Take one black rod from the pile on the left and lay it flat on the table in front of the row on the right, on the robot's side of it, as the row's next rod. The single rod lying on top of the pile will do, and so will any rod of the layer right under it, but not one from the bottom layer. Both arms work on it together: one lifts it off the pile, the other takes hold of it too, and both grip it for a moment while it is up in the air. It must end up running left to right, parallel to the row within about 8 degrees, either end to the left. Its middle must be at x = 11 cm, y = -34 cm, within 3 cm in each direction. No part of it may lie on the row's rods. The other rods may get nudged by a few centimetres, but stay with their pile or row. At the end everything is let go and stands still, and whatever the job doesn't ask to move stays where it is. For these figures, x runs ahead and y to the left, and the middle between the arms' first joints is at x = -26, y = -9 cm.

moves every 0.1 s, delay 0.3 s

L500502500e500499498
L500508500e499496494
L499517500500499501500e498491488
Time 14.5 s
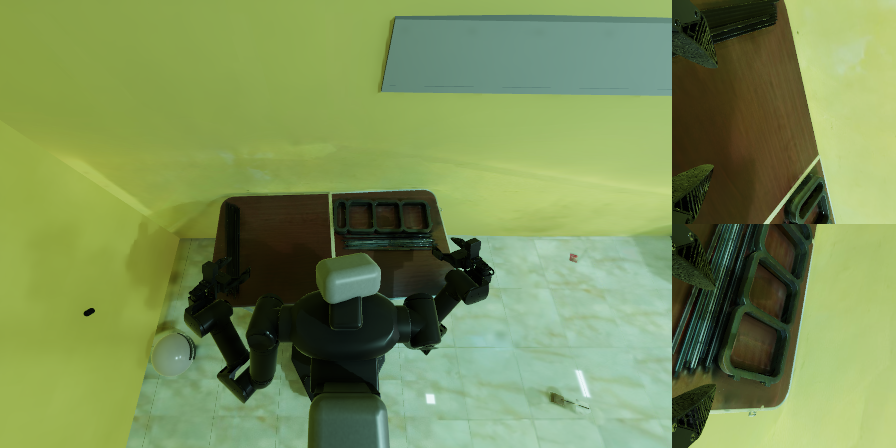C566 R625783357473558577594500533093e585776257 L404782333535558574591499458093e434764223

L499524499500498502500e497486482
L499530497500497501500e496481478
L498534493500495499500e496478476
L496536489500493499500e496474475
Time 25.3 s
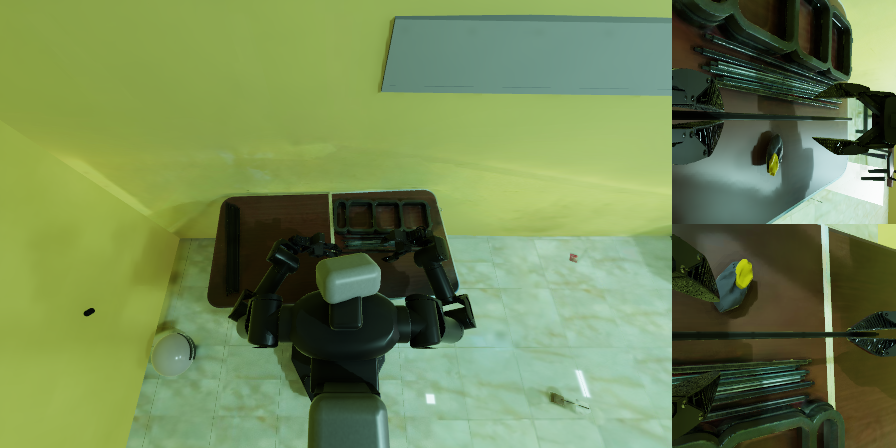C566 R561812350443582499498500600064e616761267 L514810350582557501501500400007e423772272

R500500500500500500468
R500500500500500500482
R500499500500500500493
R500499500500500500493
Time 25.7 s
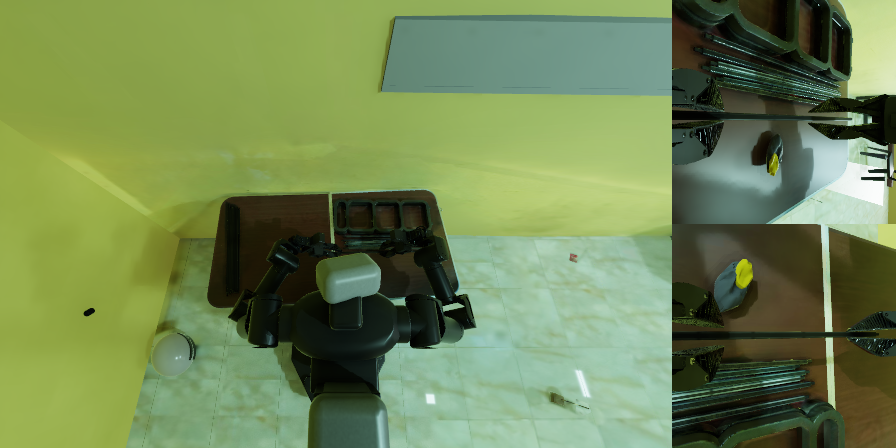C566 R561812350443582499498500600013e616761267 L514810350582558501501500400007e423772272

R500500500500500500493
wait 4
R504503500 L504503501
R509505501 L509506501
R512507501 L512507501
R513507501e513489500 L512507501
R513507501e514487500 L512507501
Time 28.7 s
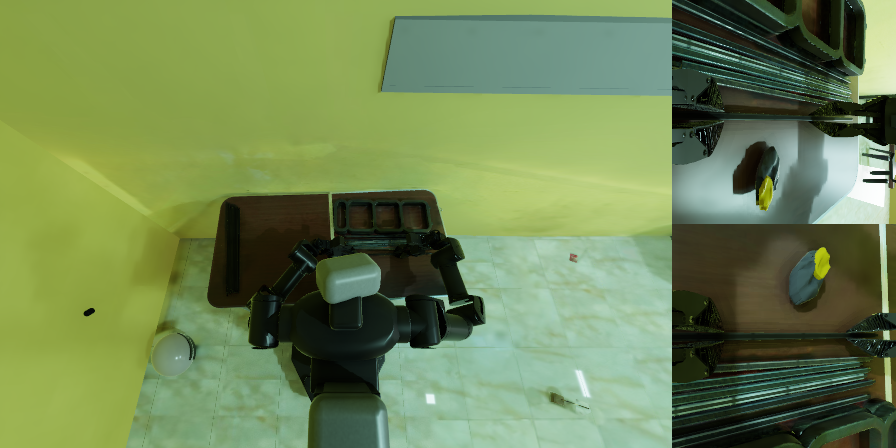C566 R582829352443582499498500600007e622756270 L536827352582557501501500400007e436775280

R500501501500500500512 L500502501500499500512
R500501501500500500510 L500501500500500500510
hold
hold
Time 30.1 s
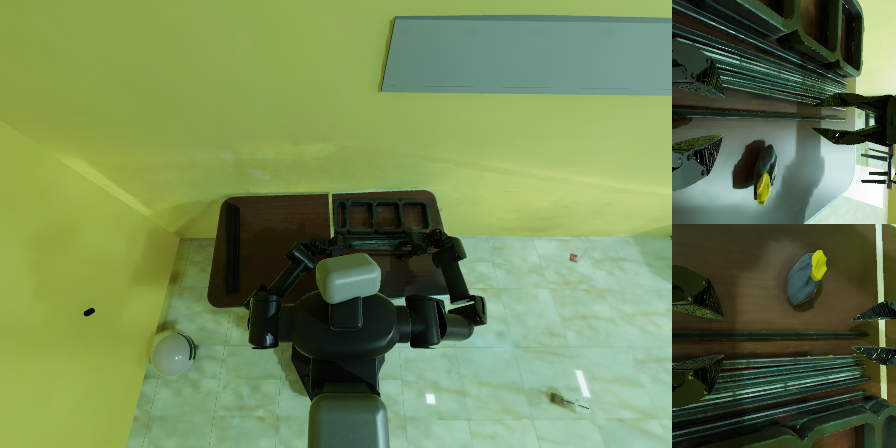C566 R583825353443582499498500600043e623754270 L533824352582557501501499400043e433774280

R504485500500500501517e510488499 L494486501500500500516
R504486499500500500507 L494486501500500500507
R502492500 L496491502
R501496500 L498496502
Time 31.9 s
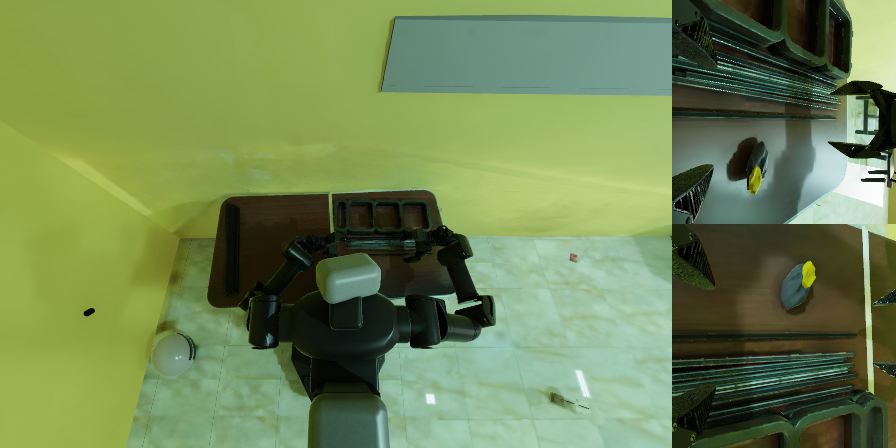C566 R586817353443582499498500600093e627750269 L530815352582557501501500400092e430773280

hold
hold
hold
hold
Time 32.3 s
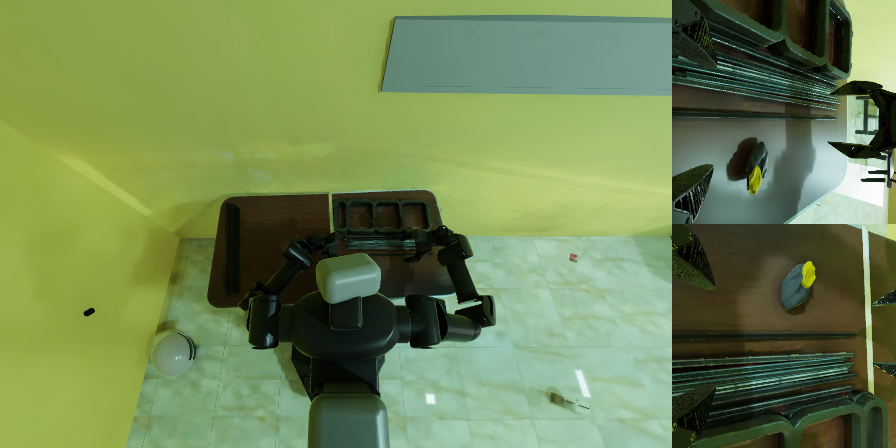C566 R586817353443582499498500600093e627750269 L530815352582557501501500400092e430773280

done
